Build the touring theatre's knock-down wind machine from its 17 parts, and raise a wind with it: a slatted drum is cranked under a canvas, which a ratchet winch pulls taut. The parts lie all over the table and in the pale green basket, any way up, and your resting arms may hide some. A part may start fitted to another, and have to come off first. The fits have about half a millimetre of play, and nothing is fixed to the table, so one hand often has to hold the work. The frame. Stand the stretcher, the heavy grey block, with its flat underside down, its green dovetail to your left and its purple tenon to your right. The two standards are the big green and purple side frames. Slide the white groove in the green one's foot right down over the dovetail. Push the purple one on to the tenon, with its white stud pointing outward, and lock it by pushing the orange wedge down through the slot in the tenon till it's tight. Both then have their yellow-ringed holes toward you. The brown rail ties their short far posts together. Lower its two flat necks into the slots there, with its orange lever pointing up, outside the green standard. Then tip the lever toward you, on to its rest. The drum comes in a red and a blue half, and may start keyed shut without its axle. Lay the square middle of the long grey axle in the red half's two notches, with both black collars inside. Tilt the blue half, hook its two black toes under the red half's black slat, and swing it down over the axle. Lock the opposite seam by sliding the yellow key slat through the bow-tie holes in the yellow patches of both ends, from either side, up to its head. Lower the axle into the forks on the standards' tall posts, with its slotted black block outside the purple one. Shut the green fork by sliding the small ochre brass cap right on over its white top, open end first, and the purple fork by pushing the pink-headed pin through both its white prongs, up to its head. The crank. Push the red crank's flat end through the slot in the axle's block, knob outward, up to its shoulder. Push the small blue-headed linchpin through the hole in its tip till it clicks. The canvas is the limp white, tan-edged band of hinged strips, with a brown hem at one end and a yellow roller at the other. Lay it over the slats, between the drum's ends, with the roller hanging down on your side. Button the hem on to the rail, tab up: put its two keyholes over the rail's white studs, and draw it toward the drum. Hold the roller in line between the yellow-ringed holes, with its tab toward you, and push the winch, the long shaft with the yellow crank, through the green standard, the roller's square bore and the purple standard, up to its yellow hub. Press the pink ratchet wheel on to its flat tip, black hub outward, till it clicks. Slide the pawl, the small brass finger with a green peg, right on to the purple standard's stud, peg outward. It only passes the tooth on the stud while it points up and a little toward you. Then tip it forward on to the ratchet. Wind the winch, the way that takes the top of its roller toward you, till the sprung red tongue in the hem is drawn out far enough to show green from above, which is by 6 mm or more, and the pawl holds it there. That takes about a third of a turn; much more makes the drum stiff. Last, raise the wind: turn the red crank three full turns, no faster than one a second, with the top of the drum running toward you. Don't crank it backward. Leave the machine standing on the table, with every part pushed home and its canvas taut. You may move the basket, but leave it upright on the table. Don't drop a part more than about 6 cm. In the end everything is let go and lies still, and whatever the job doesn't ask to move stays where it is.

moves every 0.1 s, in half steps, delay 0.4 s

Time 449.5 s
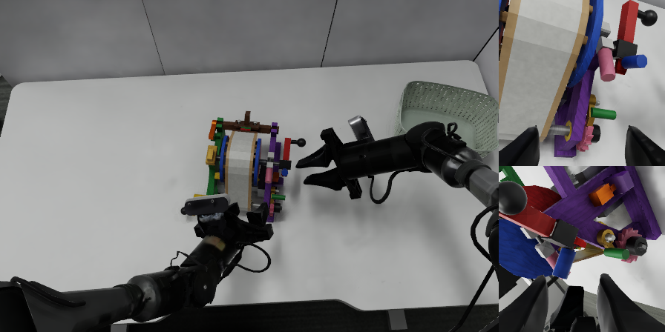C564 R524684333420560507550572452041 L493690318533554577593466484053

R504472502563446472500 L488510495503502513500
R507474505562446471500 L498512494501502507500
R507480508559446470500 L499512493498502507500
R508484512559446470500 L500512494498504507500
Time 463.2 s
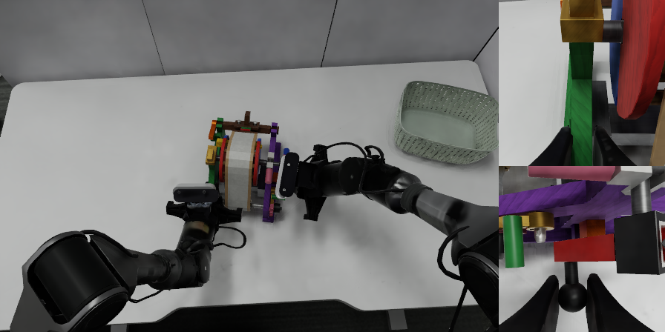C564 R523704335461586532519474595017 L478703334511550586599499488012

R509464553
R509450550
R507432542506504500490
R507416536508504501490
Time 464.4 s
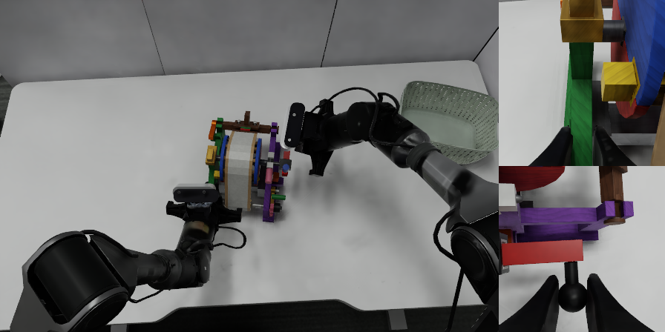C564 R525688350461587532519474595017 L478703334511550586599499488012

R488512418
R488528421
R488546431
R490562440494498500490
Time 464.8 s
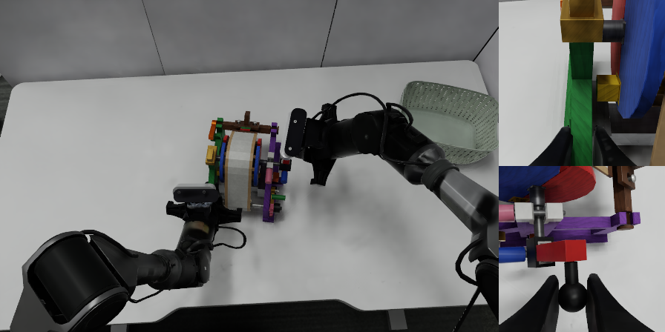C564 R524682342461586533519473594017 L478703334511550586599499488012

R493572458494500500490
R496576477
R502574499
R503568513
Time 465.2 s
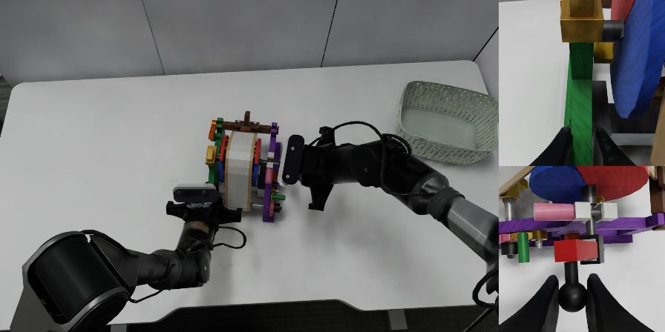C564 R522686332461586534518472594017 L478703334511550586599499488012

R505558530
R505550540
R506536550
R507524557
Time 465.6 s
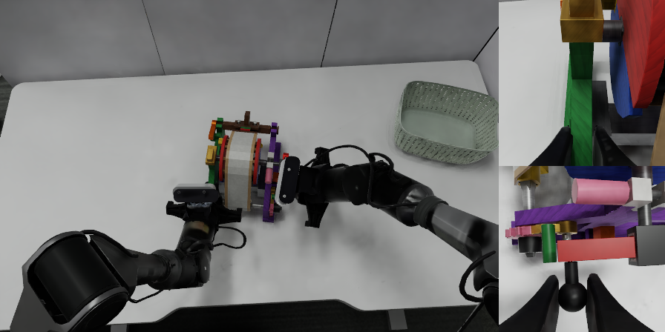C564 R522698329461586532518473595017 L478703334511550586599499488012

R508506559
R508494559
R510476555
R510462555
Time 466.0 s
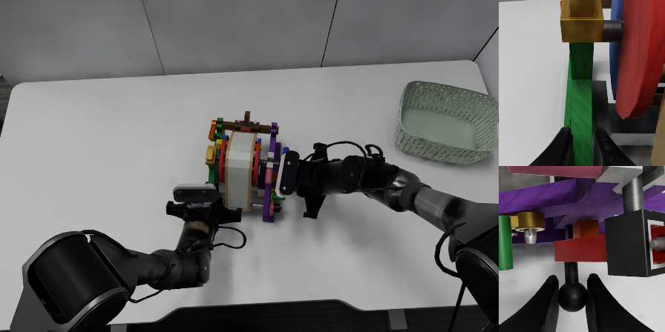C564 R523705337461586533519473594017 L478703334511550586599499488012

R509446547
R509430545504504499490
R505416530508504501490
R503406516507504502490
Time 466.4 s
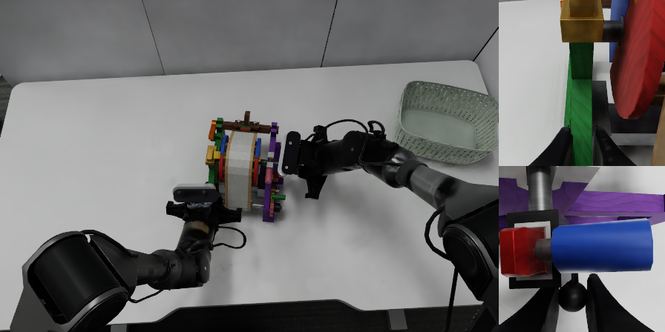C564 R524704345460587529517476596017 L478703334511550586599499488012

R499404493507504502490
R498402476505502503490
R497420469
R494442466
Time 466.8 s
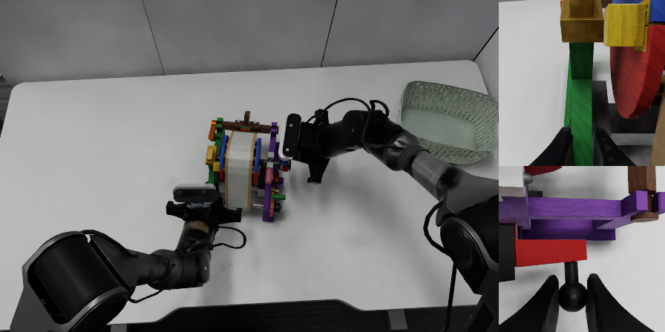C564 R525698351462588528517476596017 L478703334511550586599499488012

R492460470
R494470471
R494474471
R494476471
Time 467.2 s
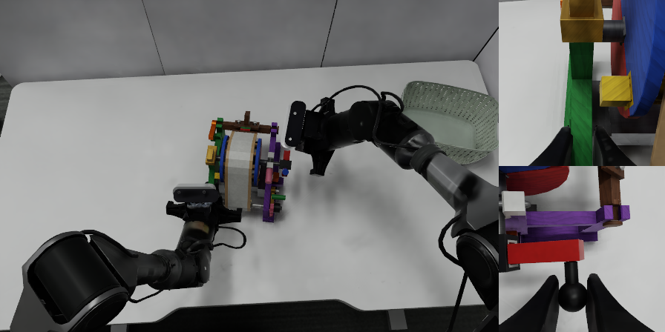C564 R525687349461587531519475595017 L478703334511550586599499488012

R494478468
R494482471
R493486474
R495488478
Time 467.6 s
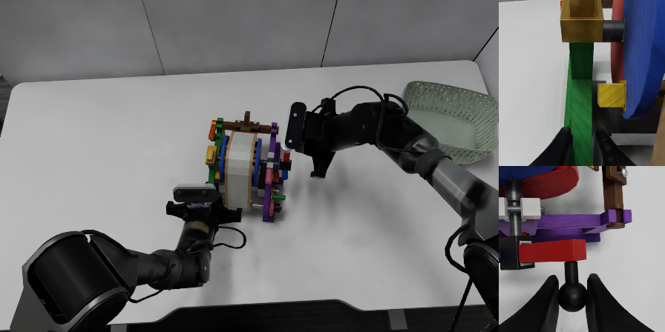C564 R525685347461587532519474595017 L478703334511550586599499488012

R494488481
R494490481
R494490481
R495490485
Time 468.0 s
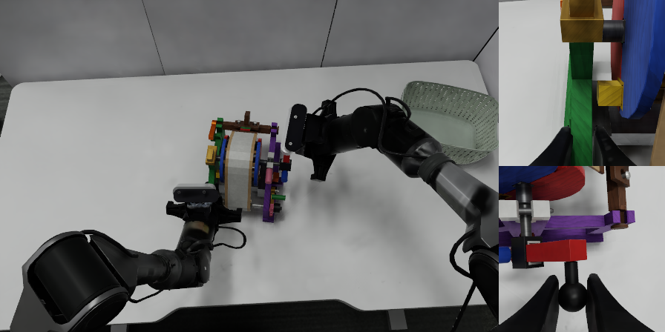C564 R524684346461586532520474594017 L478703334511550586599499488012

R497492490
R498494494
R497496497
hold
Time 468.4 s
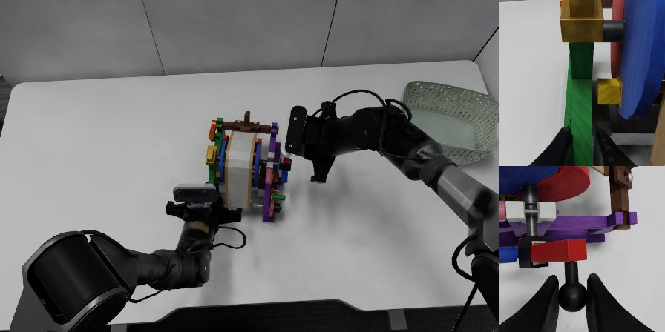C564 R524683344461586532519473594017 L478703334511550586599499488012

hold
hold
R500500500 L500500500500500500514
R500502500 L500500500500500500510
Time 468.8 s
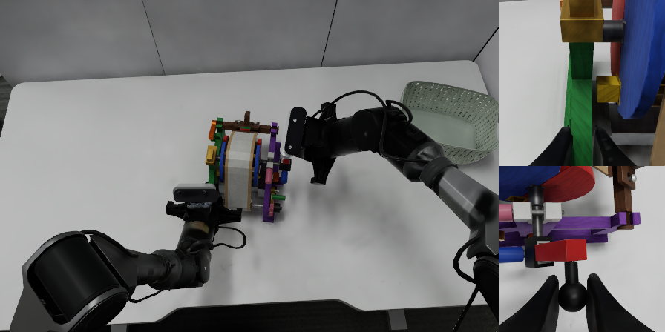C564 R524683343461587532519474595017 L478703334511550586599499488012

R500502500502500499514 L498486476500500500506
R500502500502500499512 L495474451
R513480491499500498508 L493458440495500497500
R531458490 L490448443491498492500
R544460483491514505500 L492420460485498479500
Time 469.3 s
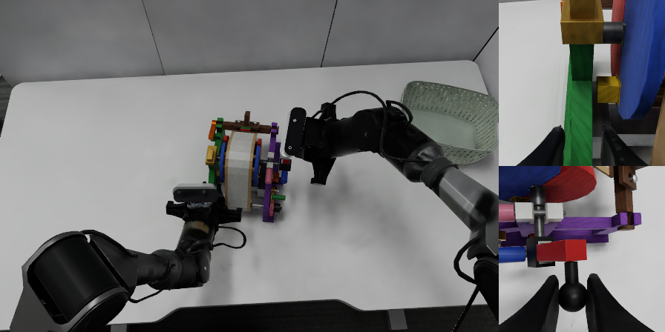C564 R524683343461587532519474595018 L478703334510550586599499488022

R551472483482524510500 L495398470478500466500
R555492487470542520500 L506378474481510456500
R555512487461552528500 L518366474487516451500
R552518484456558532500 L521410482494516466500
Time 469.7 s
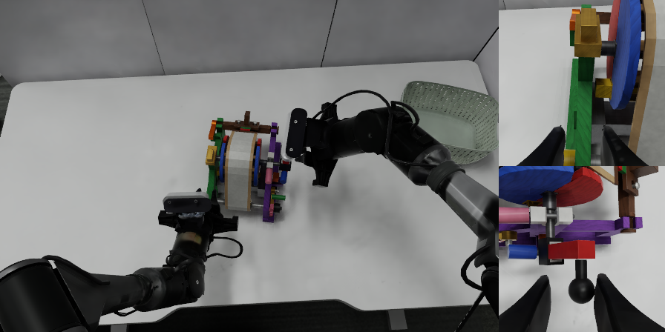C564 R525677339461587529517475596027 L476691326512550586599493491022

R547518484455560533500 L518458490496512483500
R542512485453562535533 L512492495498506494538
R541510486455562536533 L511498498497504497538
R538506486455562536518 L510498499499504498523
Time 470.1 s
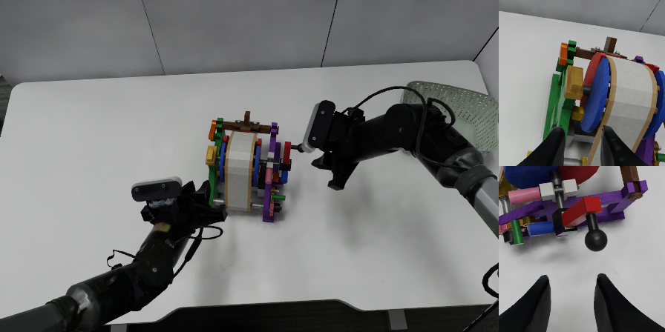C564 R533676335456587523540496591027 L477671322528551581594468488022

R536502487456562538500 L510498499
R533496490456560538500 L510498499
R533494493457560539500 L506498500
R532490494457560542500
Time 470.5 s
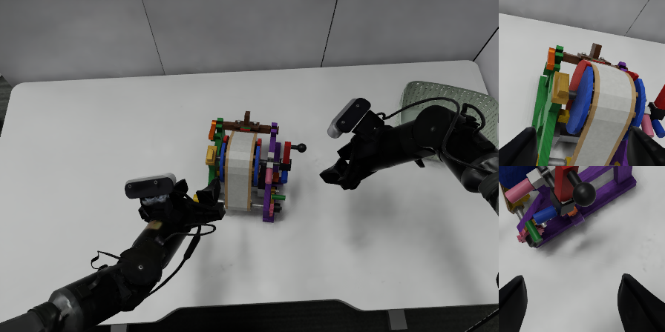C564 R538677331448584518563523574059 L477670321530551581593465487057

R531488497457560542500
R530484501458558544500
R531482502460558545500
R524488506474540531500
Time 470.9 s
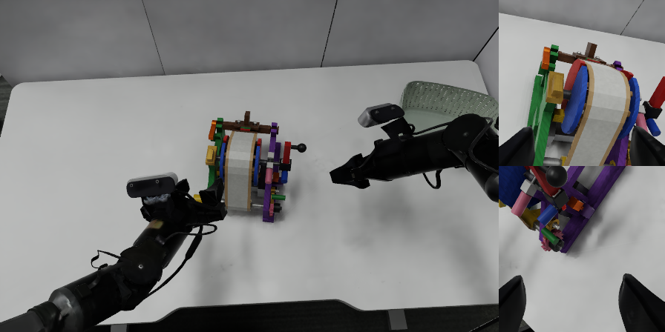C564 R542676328437576517574552542059 L478670321531551580593465486059

R516494507485524516500
R512500508494512505500
R511502506497508503500
R511504506497506503500
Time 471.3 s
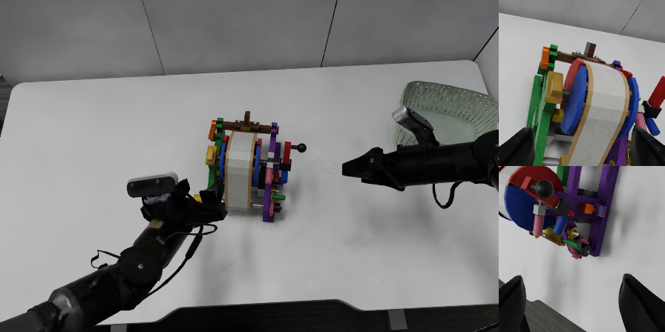C564 R545673327427565522567574506059 L478670321532551580593465486059

R512504508497506503500
R508504506
R504506505
R503506503
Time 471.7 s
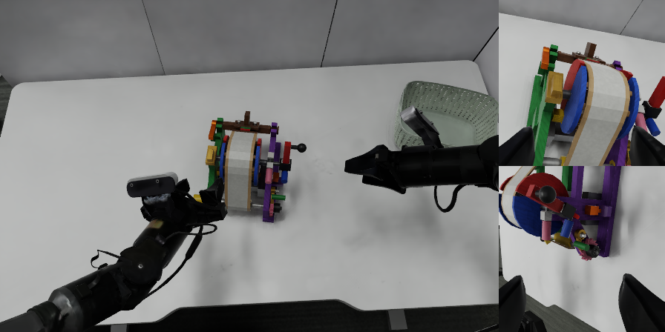C564 R546672327425562523564577500059 L478670321532551580593465486059

R501506502
R501504502
hold
hold
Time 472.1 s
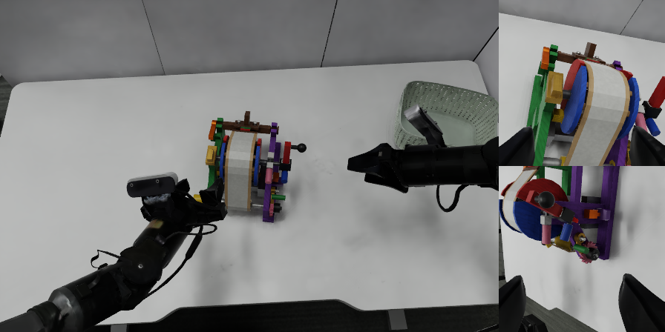C564 R547672327425562525563577498060 L478670321532551580593465486059

hold
hold
hold
hold
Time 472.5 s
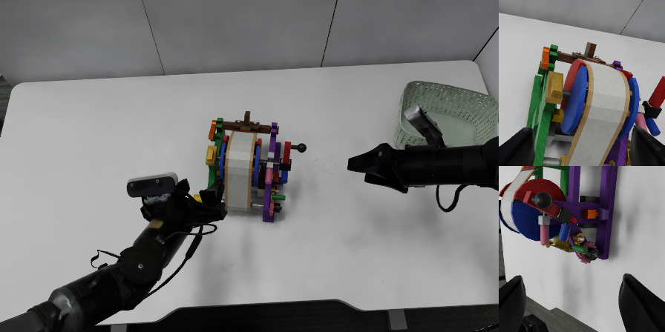C564 R547672328425562524563577497059 L478670321532551580593465486059

hold
hold
hold
hold
